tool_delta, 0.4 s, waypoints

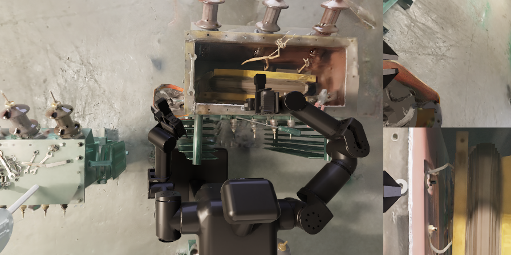R 368 973 116, -1 100 0, 100 1 0, 0. L -98 1054 120, -54 68 50, 79 20 58, 12. Camera 1209, 9 100 1, 100 -9 0

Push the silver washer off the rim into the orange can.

R500521512500500500500 L500500500500500500488
